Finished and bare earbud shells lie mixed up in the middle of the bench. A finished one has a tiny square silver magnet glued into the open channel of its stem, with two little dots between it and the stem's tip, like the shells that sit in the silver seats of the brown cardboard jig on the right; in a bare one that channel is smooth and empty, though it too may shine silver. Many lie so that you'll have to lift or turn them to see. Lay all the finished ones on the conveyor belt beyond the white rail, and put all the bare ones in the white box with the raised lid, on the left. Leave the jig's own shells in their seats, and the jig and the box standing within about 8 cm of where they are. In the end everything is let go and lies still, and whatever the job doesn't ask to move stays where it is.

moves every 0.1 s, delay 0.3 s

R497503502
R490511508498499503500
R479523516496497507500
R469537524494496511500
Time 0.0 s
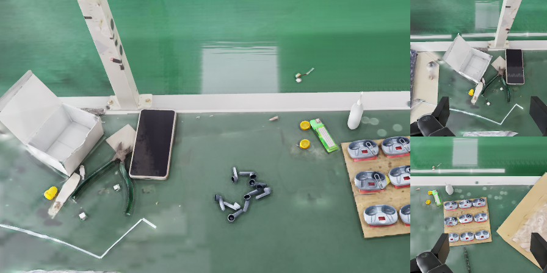C557 R594612340500587549600501497088 L412614351503587548600499495088

R460548528493495514500
R454558530491494516500
R450565529490493519500
R449571525489493522500
R450573519489493524500
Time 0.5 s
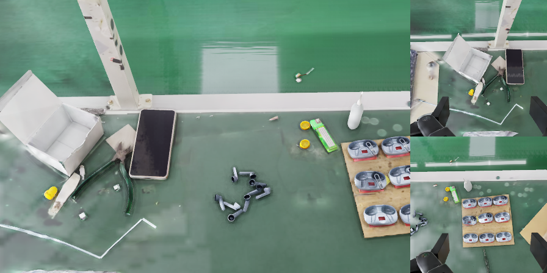C557 R582626349485590542599516502088 L412614351503587548600499495088

R452573511489493526500
R455570503489494527500
R460564494489495528500
R466555485490495529500
R473546478491495529500
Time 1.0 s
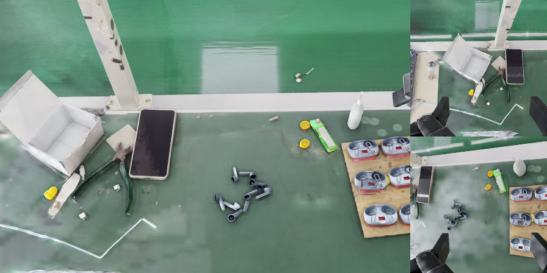C557 R560657359449582525586551507088 L412614351503587548600499495088

R479536472492496528500
R484526469493497526500
R489517467494498525500
R493510469495499523500
R496504471496499520500
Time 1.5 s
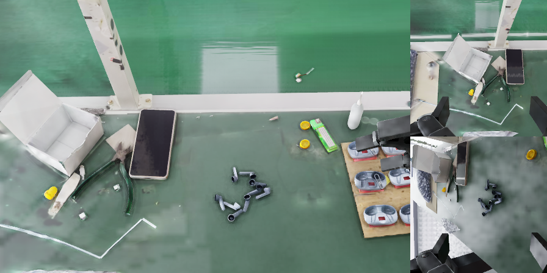C557 R546679351416554510554584504088 L412614351503587548600499495088

R498500475497500516500
R500498481498500512500
R501499488498500507500
R501499495499500503500
hold
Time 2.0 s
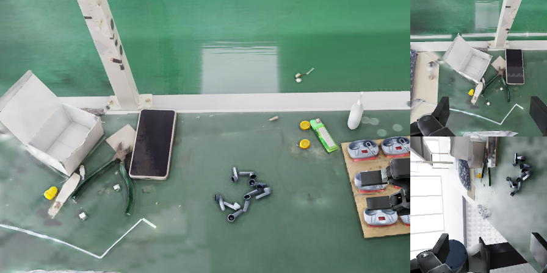C557 R543682338403525507525597500088 L412614351503587548600499495088

hold
hold
hold
L501502502
L506509507498500498500
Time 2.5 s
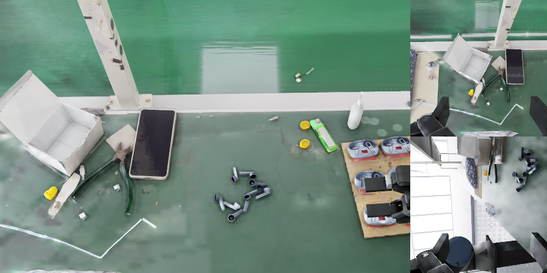C557 R543682336402521506521598499088 L412614351503587548600499495088

L513521515495501496500
L522533523492501494500
L532544529490501493500
L544554532489501493500
L556564531487501494500
L568572527485501495500
L578578520484501497500
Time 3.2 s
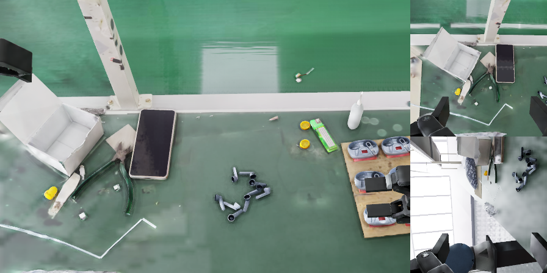C557 R543682336402521506521598499088 L421626359510591539600492494088

L586582511484501500500
L590583499486501503500
L590582487487501505500
L585579476489501506500
L577573469490501507500
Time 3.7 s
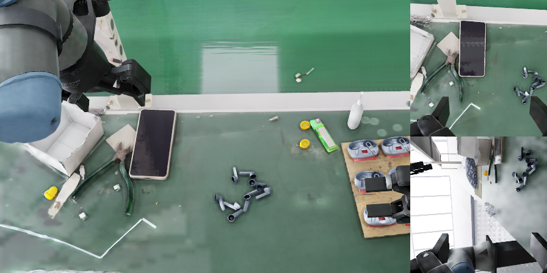C557 R543682336402521506521598499088 L454659368514597517599487496088

L566564466492500507500
L553553467495500507500
L538540472497501505500
L522525481498501503500
L509511492
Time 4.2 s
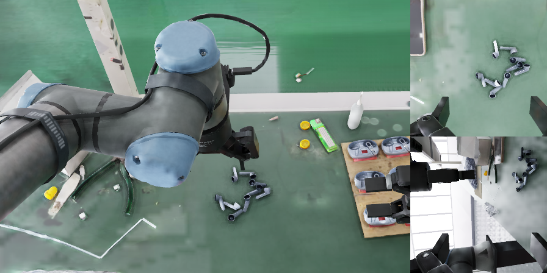C557 R543682336402521506521598499088 L489692355504600502600496496088

L502503498
hold
hold
hold
L500501500500502500500
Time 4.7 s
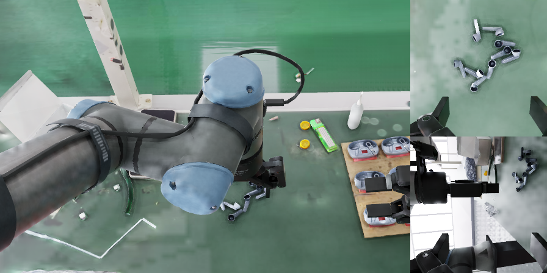C557 R543682336402521506521598499088 L497700349500600500600500495088

L499503499500506500500
L498506499500512500500
L496510497500518500500
L494512497500522500500
L493513496500526500500
L493514496500527500500
L493514495500528500500
L493514495500527500500
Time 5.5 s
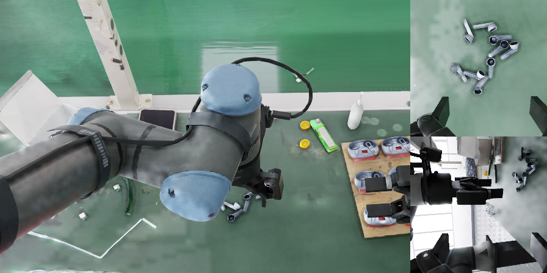C557 R543682336402521506521598499088 L496704348500600500596500472088

L494512496500526500500
L495511496500522500500
L496508497500517500500
L497506498500510500500
L498503499500505500500
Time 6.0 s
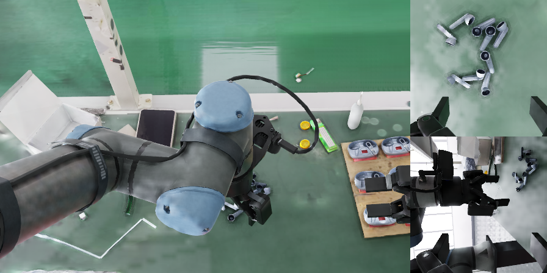C557 R543682336402521506521598499088 L493710346500600500576500435088

L499501500
hold
hold
hold
L500501500500500500460
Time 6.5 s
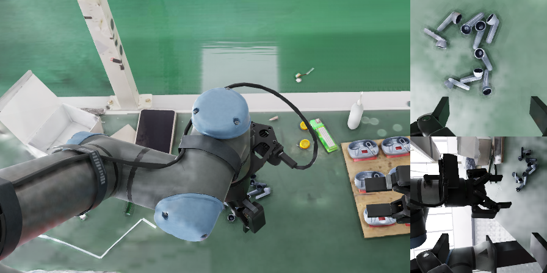C557 R543682336402521506521598499088 L492712345500600500567500426088

L500502500500500500460
L500503500500500500460
L500503499500500500460
L500504499500500500464
L500504499500500500474
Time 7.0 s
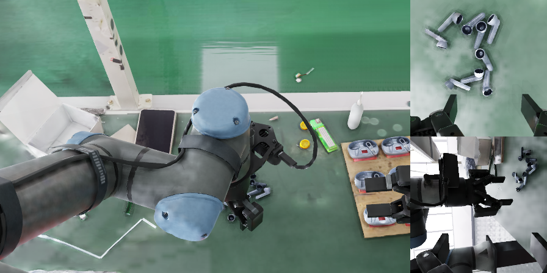C557 R543682336402521506521598499088 L492712346500600500567500426065

L500504499500500500483
L499504499
L499504499
L500504500
L500507500
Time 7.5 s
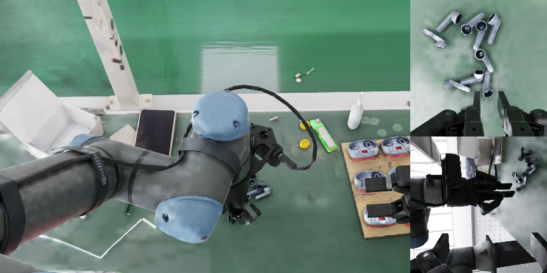C557 R543682336402521506521598499088 L492713345500600500567500426021

L500510500
L500510499
L500509499
L500508499
L500506499
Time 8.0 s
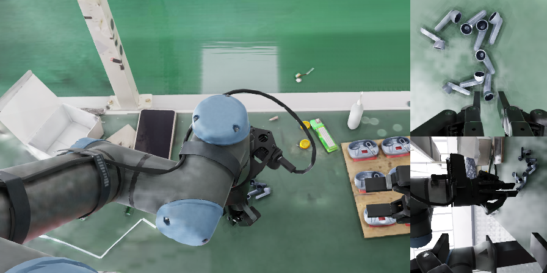C557 R543682336402521506521598499088 L492716346500600500567500426021

L500504499
L500502499500500500487
L500502499500500500487
L500501499500500500479
L500500499499500500488
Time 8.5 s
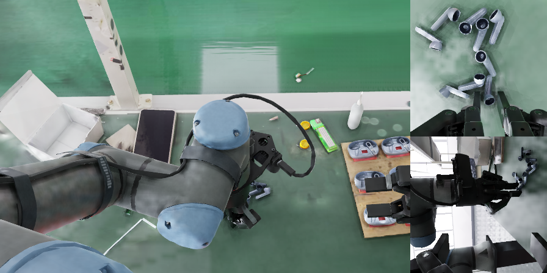C557 R543682336402521506521598499088 L492718346500600500567500426021

L500499499499500500488
L500498500500500500488
L500493500
L500488501
L500484500
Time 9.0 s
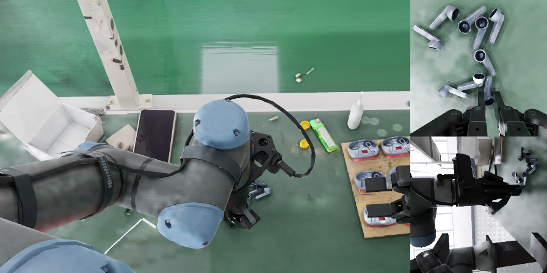C557 R543682336402521506521598499088 L492718345500600499567499426012

L501483501
L500488501
L500494501
hold
hold
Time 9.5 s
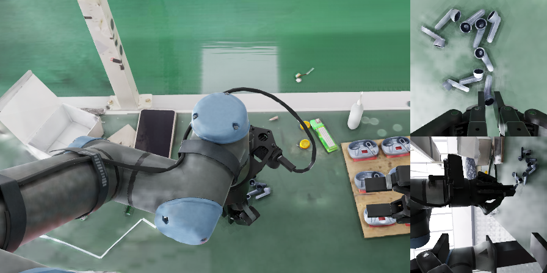C557 R543682336402521506521598499088 L492713345500600500567500426012

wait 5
L504498501500501499490
L514494503502505494490
L529487507505512486490
L542478509509519479490
L551468511513525474490
L556457510518529472490
L557446508522532471490
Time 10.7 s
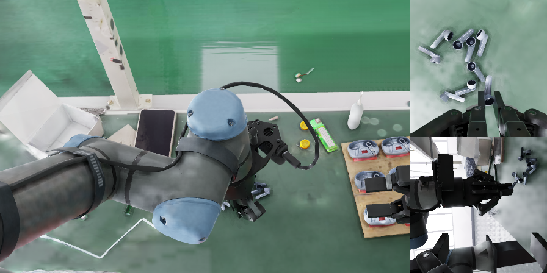C557 R543682336402521506521598499088 L498709347511599503560496420012

L554438503526532472490
L548434499528531474490
L541435493529529477490
L532441490527525481490
L522454489522519486490
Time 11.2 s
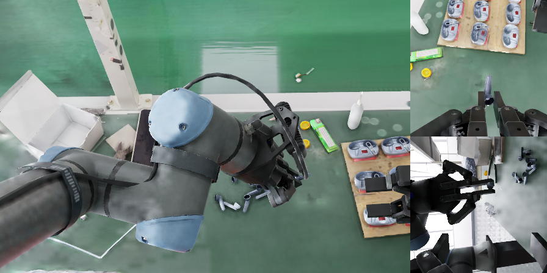C557 R543682336402521506521598499088 L522687350557581515517507402012

L513471492514511491490
L505487496506505496490
L502497498
hold
hold
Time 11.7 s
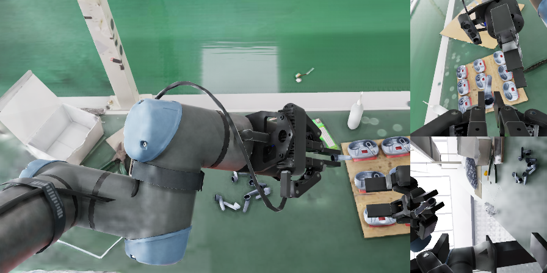C557 R543682336402521506521598499088 L534666346580558517492539408012

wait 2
L490505512501498503490
L461518544504493509490
L415535584507486520490
L365550610507480529490
L399535575504486522490
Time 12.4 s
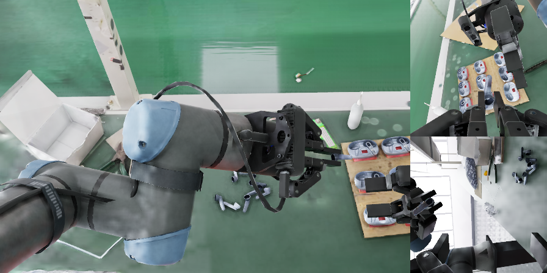C557 R543682336402521506521598499088 L532667348579559519492540409012

L373538567501486525490
L344541555497486529490
L358536549498487525490
L361532524494490524490
L361529507490492523490
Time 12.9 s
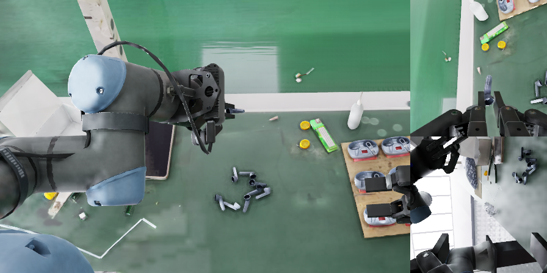C557 R543682336402521506521598499088 L484684385546580539497545411012

L376525505491493520490
L409517493492495513490
L443511492494497508490
L450509493495497507490
L487502498
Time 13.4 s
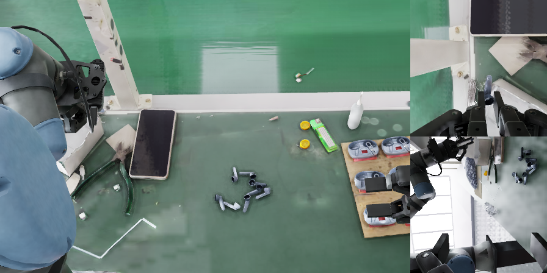C557 R543682336402521506521598499088 L423697397509593535496535407012

hold
hold
hold
L500505501
L499511501
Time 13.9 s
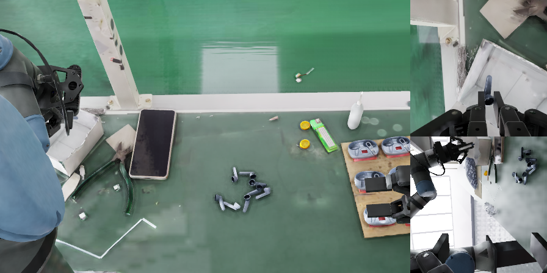C557 R543682336402521506521598499088 L409700396501595531496531405012

L500516501
L500516500
L500516500
L500516500
L500517499
L501516499
L501516499
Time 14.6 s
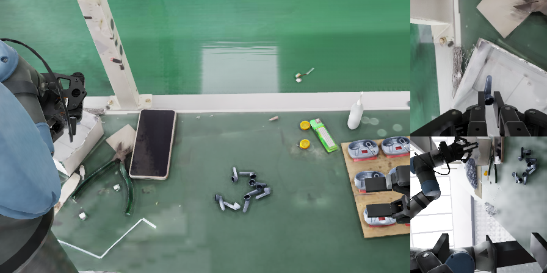C557 R543682336402521506521598499088 L409706396501595531496531405012

L500516500
L500512500
L500508500
L501504500500500500514
L501503499499500500509
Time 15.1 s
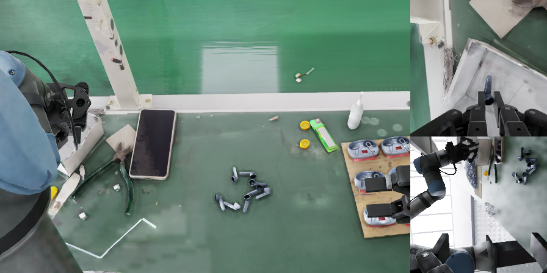C557 R543682336402521506521598499088 L409712396501595531496531405012

L501501499499500500509
hold
L500494501
L500488501
L499484501
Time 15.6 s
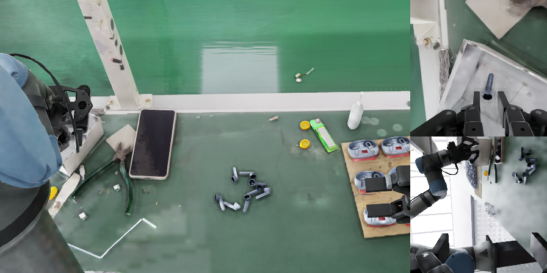C557 R543682336402521506521598499088 L409714396502595530496530405021

L499484500
L499484500
L500483500
L500483500
L500484500
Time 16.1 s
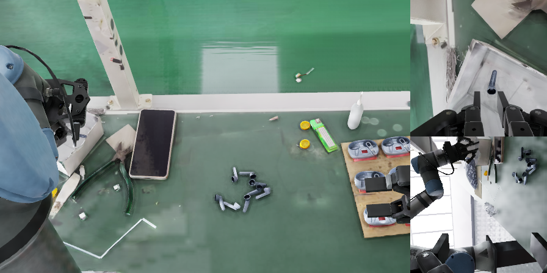C557 R543682336402521506521598499088 L409709396502595530496530405021

L500484500
L499484500
L499489500
L499495500
hold
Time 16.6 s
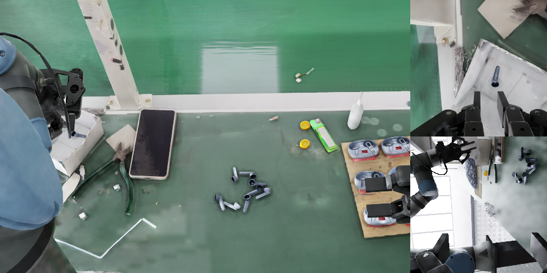C557 R543682336402521506521598499088 L409702396501595530496530405021

hold
L508501500
L531504497498502499500
L564509492495504498500
L594513483491507497500
L613515471489508498500
L622517458487509499500
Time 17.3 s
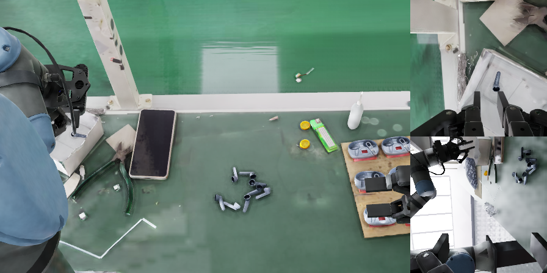C557 R543682336402521506521598499088 L415701395502596529495529404021

L622517445487509501500
L613516436488509502500
L598514431490508504500
L579511434491507505500
L558508444493506505500
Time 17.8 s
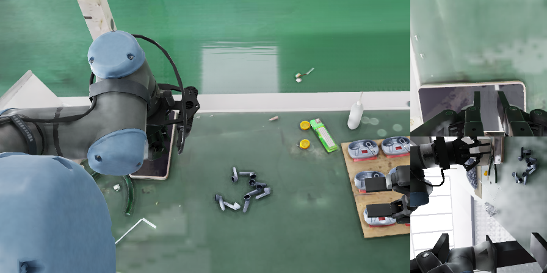C557 R543682336402521506521598499088 L465707377506599511483512402021

L535505464496504503500
L516503483
L504501495
hold
hold
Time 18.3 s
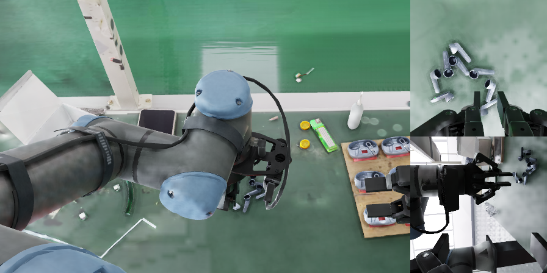C557 R543682336402521506521598499088 L493711353500600500473500404021

hold
L500506499
L499510500
L499511500
L499510500
L500511500
L500511500
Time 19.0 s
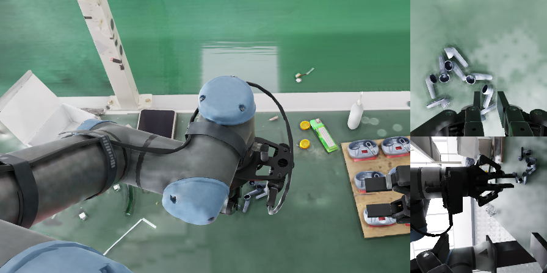C557 R543682336402521506521598499088 L494713352500600500473500404021

L500510500
L500508500
L500506500
L500504500
L499503499500500500487
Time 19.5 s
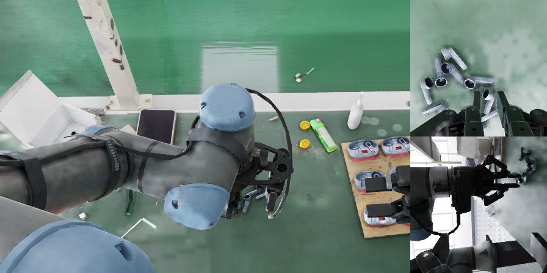C557 R543682336402521506521598499088 L494717352500600500473500404021

L499503499500500500487
L500501500500500500479
L500500500499500500487
L500499500499500500487
L500498500500500500487
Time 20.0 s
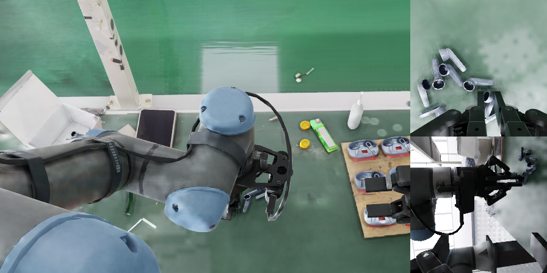C557 R543682336402521506521598499088 L493718352500600500473500404014

L500493501
L500488501
L500484500
L500483501
L500488501500478500490
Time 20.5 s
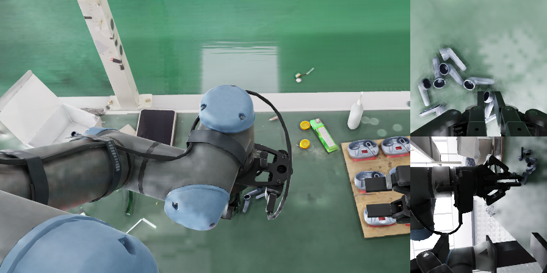C557 R543682336402521506521598499088 L493717352500600500473500404014

L501494501500456500490
L500499501500438500490
L500500501500439500490
L500500500500439500490
L500500500500439500490
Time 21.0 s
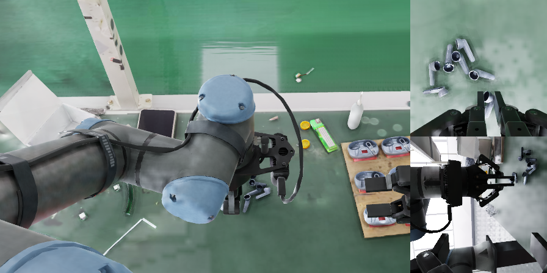C557 R543682336402521506521598499088 L493712352500600500506500400014

L500500501500439500490
L500500501500439500490
L500500501500461500490
L500500500500483500490
hold
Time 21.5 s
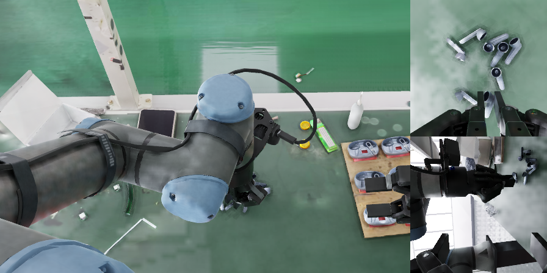C557 R543682336402521506521598499088 L493713352500600500585500448014

hold
L505498501500498498490
L518492504500492492490
L538482507499484484490
L554470511497477477490
L564458513495474472490
L567448514492473469490
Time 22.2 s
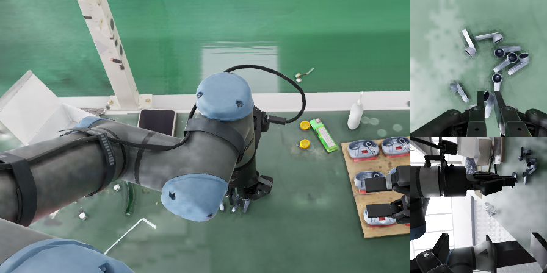C557 R543682336402521506521598499088 L497711352506600499597494475014

L564442512490475470490
L555442510488478473490
L542449507490484478490
L526465504493490485490
L512483502497496493490
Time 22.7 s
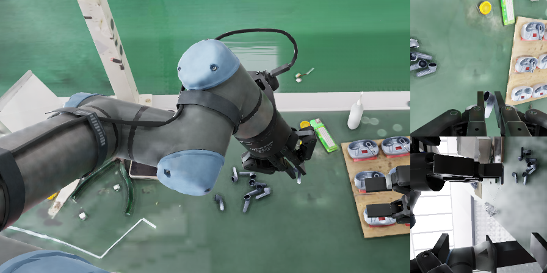C557 R543682336402521506521598499088 L525691356547588498587454516014

L503494501
L501498501
hold
hold
hold
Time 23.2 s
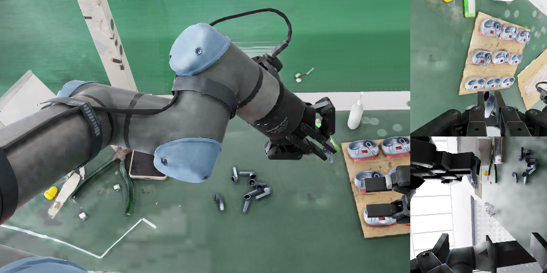C557 R543682336402521506521598499088 L534680357562579497576442531014

hold
L492502507500497501490
L468508525501491504490
L432517550502483508490
L395524568502475512490
L363528573501468515490
L403520546500477510490
L390520539499475511490
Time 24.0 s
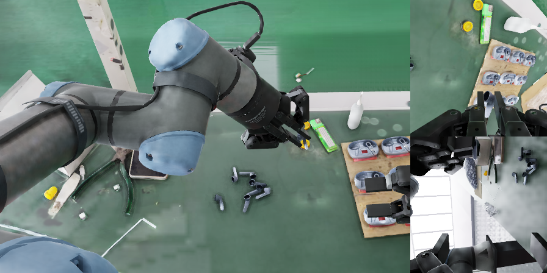C557 R543682336402521506521598499088 L520683369557582506574446540014

L370521533499471512490
L382519528499474511490
L384517513498475511490
L381515502497474511490
L393513501498477509490
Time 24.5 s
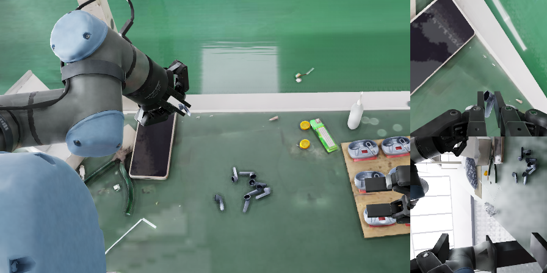C557 R543682336402521506521598499088 L465693393532591527559459569014

L413510493498481508490
L428508489498484507490
L425508487498483507490
L467505492499492502490
L492502498
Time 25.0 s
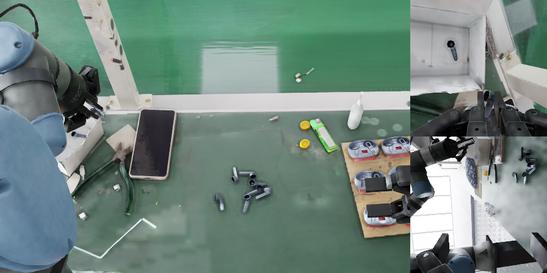C557 R543682336402521506521598499088 L421698396509594532538467586014

hold
hold
hold
hold
L500506499
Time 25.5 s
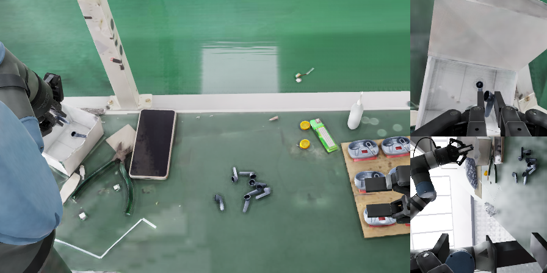C557 R543682336402521506521598499088 L408699394502595531530470591014

L500512499
L500515499
L500515500
L500514500
L500514500
L500514499
L500514499
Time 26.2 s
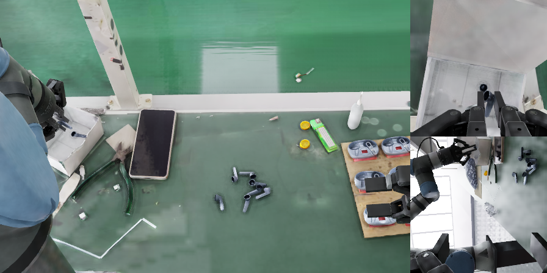C557 R543682336402521506521598499088 L408704394502595531530470591014

L500514499
L501514500
L501510500
L501507499
L500503499500500500514
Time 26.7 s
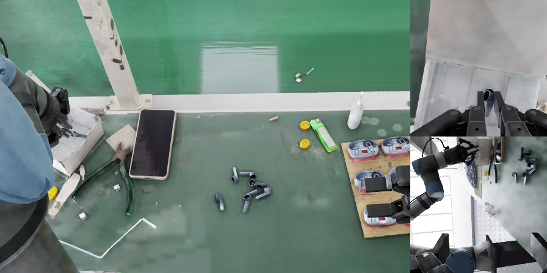C557 R543682336402521506521598499088 L408710394502595531530470591014

L500502499500500500508
L500501500500500500508
L500500500
L500495500
L500489500
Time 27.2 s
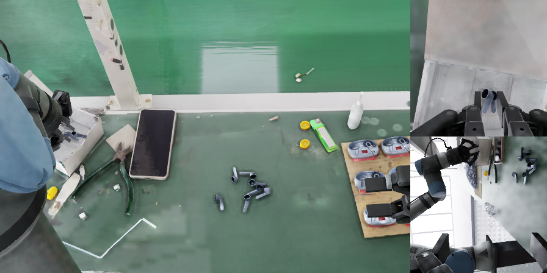C557 R543682336402521506521598499088 L408713394502595531530470591021

L500484500
L500484501
L500484501
L500484501
L500484500
